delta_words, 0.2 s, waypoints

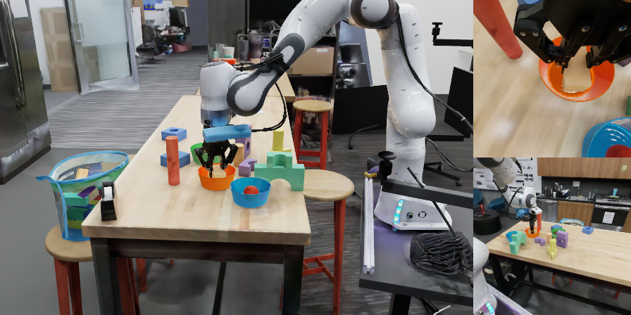R -60 529 1222, 0 100 0, 94 -1 34, 32. Camera 569, 0 36 93, 100 0 0

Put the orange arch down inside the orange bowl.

R down 11 away 1 tipaway 0 close 31
